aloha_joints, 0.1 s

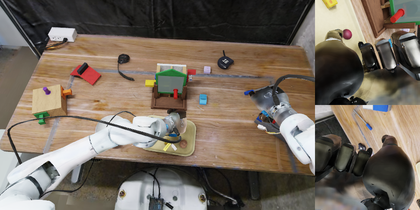R joints -95 -59 33 -149 -59 -3 47, 437 -325 239, 29 -22 -93, -95 -14 -26, 36, tips 3 -135 244, 3 -179 244, 13 -139 144, 30 -147 140, 45 -146 122. L joints 32 38 55 -124 87 -29 -48, 445 -16 63, 50 28 -82, 49 -87 0, 42, tips -43 133 240, -43 184 240, -17 145 149, 0 151 138, 18 158 128. Camera 38 19 900, 52 2 -86, 4 -100 0
[0.566, 0.671, 0.954, -2.172, 1.514, -0.509, -0.834, 0.44, -0.043, 0.133, 0.240, -0.043, 0.184, 0.240, -0.017, 0.145, 0.149, 0.000, 0.151, 0.138, 0.018, 0.158, 0.128, -1.658, -1.030, 0.571, -2.592, -1.024, -0.049, 0.818, 0.38, 0.003, -0.135, 0.244, 0.003, -0.179, 0.244, 0.013, -0.139, 0.144, 0.030, -0.147, 0.140, 0.045, -0.146, 0.122]

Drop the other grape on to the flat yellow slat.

[0.567, 0.668, 0.960, -2.164, 1.523, -0.510, -0.821, 0.47, -0.042, 0.134, 0.240, -0.043, 0.184, 0.240, -0.017, 0.145, 0.149, 0.000, 0.151, 0.138, 0.018, 0.158, 0.128, -1.659, -1.029, 0.572, -2.593, -1.024, -0.049, 0.818, 0.40, 0.003, -0.135, 0.244, 0.003, -0.179, 0.244, 0.013, -0.139, 0.144, 0.030, -0.147, 0.139, 0.045, -0.146, 0.122]
